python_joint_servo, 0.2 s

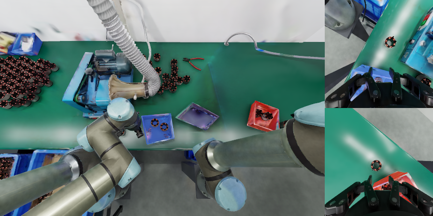R joints 21 -74 109 -126 -90 -105, 318 -704 95, 1 0 -100, -59 80 0, 58. L joints 41 -113 145 -123 -91 12, 275 137 95, 0 0 -100, 87 49 0, 58. Camera 150 6 788, 32 0 -95, 0 -100 0
right.servo_j([0.360, -1.296, 1.908, -2.199, -1.567, -1.831])
right.gripper.move(0.058)
left.servo_j([0.718, -1.964, 2.527, -2.141, -1.582, 0.218])
left.gripper.move(0.058)

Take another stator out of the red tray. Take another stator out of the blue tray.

right.servo_j([0.366, -1.301, 1.915, -2.200, -1.567, -1.852])
left.servo_j([0.686, -1.933, 2.511, -2.156, -1.582, 0.227])
